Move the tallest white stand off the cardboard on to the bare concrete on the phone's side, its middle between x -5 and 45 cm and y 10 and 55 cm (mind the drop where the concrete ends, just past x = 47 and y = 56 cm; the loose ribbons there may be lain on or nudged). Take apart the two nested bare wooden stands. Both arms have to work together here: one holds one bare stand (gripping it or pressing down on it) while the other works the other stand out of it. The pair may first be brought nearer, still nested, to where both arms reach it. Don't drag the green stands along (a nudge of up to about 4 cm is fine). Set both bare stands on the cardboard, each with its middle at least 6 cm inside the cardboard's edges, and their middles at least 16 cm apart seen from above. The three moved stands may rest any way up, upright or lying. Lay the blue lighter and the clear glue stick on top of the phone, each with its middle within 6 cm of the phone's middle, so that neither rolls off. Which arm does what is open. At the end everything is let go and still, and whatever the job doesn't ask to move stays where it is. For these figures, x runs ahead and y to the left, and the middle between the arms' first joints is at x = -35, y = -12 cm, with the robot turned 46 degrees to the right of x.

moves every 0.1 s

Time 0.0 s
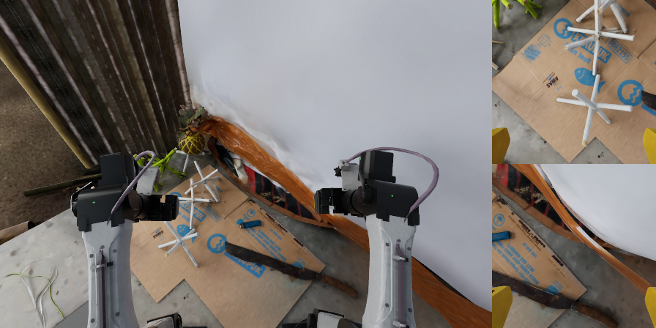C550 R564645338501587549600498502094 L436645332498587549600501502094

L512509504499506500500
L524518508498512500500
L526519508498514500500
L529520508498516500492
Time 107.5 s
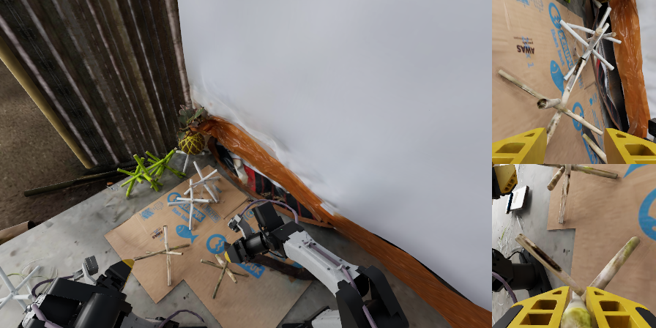C550 R484691315421559488542568560014 L413690308540531586541410514039

R501507491497498501530 L494499498500501503500
R501505493497498501521 L495500499
R500503495 L498500499
R500502497
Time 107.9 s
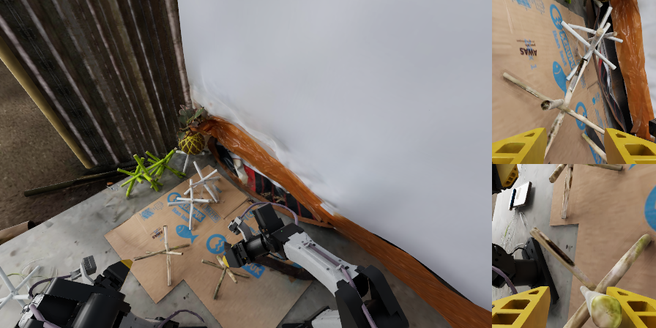C550 R485692313420558485540570559039 L412690308540532586544411513039

R500502499
R509493501
R517484503
R514482506
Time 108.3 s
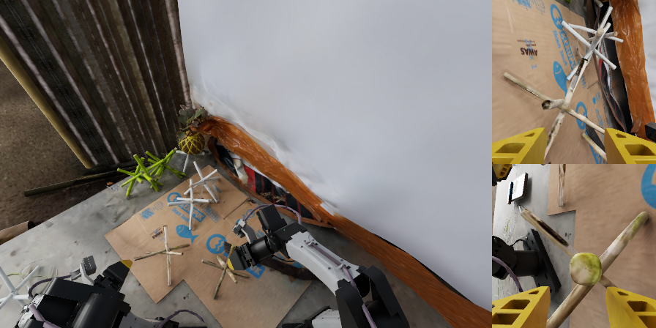C550 R489694311422560482543572554039 L412690307539532586544411513039

R509472512508499504500
R508469512508499504500
R510471511507499503500
R507473511507499503500
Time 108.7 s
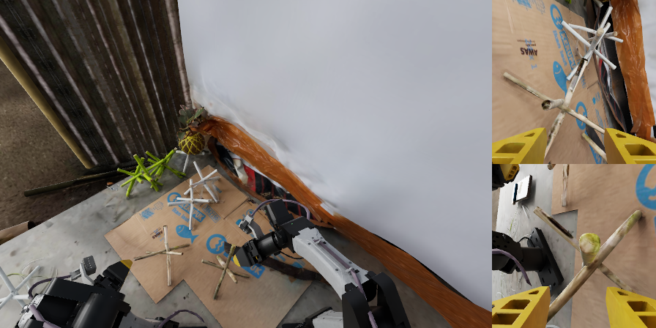C550 R493689312422559482542572555039 L412690307540532586544411513039

R505476510507499503500
R504478509506499503500
R504479509506499503500
R504479509506499503500
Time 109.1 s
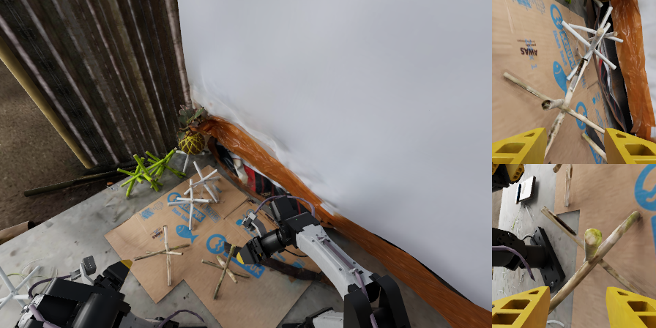C550 R496686313421559482541572555039 L412690307539532586544411513039

R504480508506499502500
R503480508506499502500
R501483508506500502500
R500485508505500502500
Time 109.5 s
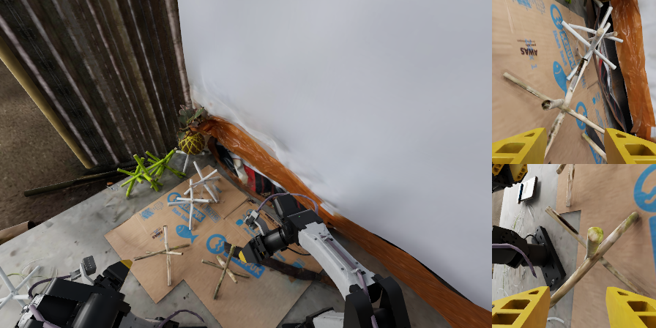C550 R497684314421559482541572557039 L412690307539532586544411513039

R499486507504500502500
R499486507504500502500
R499487507504500501500
R499488506504500501500
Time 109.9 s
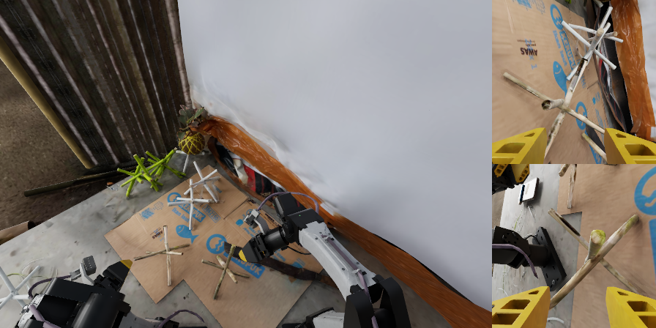C550 R497682314421558483540571558039 L412690307539532586544411513039

R499491505503501501500
R500495503
R500496502
R500498501
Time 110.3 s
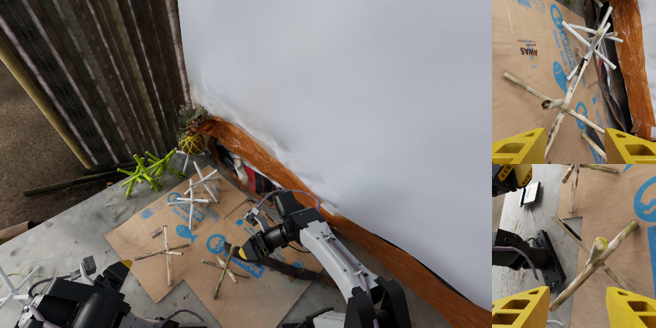C550 R497681315420558485539570559039 L412690307539532586544411513039

hold
hold
hold
hold
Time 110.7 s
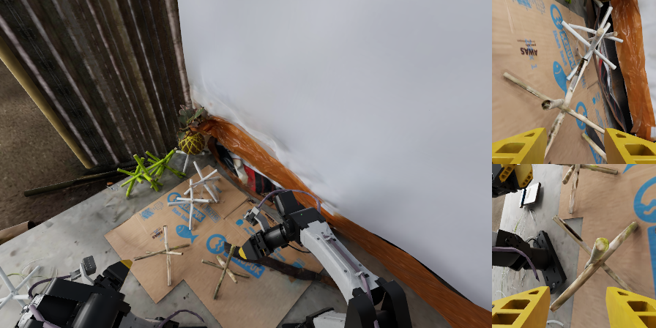C550 R497680315420558485540570559039 L412690307539532586544411513039

hold
hold
hold
hold
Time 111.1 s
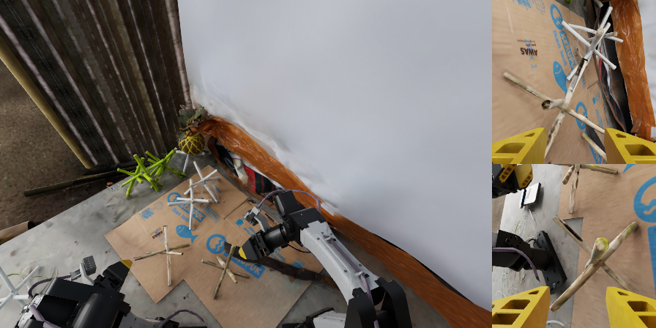C550 R497680315420558485540570559039 L412690307539532586544411513039

hold
hold
hold
hold
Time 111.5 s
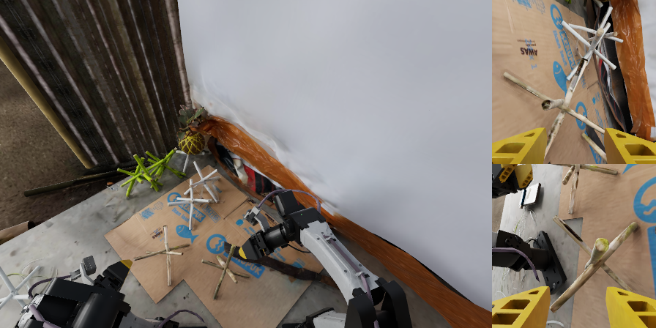C550 R497680315420558485540570559039 L412690307539532586544411513039

hold
hold
